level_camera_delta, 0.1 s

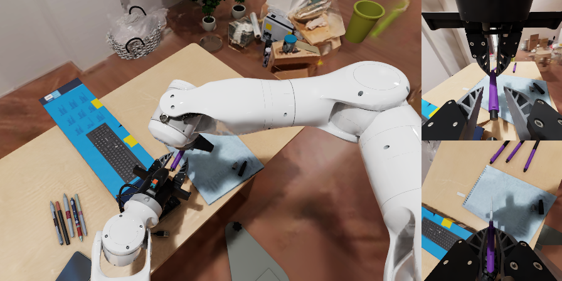R -68 620 366, -3 95 32, 90 17 -40, 14. L -84 632 336, 36 27 90, 90 18 -41, 36. Camera 763, 0 85 53, 100 0 0

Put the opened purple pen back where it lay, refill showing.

R514495522500500500486 L500500500500500500501
